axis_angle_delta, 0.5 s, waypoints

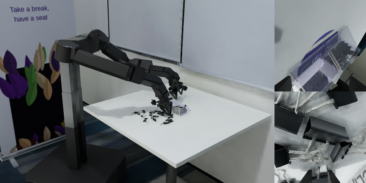R 591 33 15, 36 5 -93, 27 95 15, 16. L 598 263 58, 40 -72 -56, 62 -24 75, 60. Camera 987 -1670 802, -32 88 -34, 94 34 0

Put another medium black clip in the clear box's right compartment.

right position: 0.0 -0.3 7.0; rotation: 0.40 -0.74 0.53 1.2; gripper: 0.0
left position: 0.0 0.0 0.0; rotation: 0.69 -0.19 0.69 0.1; gripper: 6.1
